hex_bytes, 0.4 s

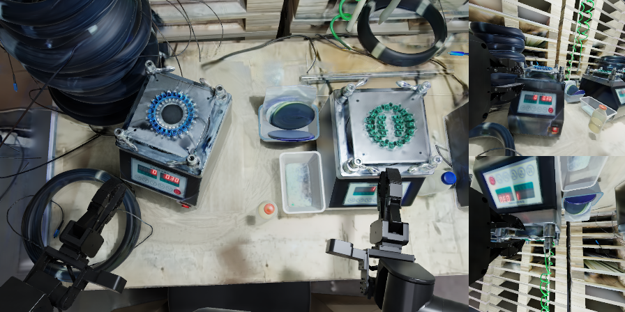R 349 834 135, 15 12 98, -1 -99 12, 25. L -265 836 108, 41 26 87, 1 96 -29, 24. Camera 1097, 0 98 21, 100 0 0

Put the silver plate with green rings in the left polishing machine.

8078108117F18017FFC3C946713AA39B790B97BC86
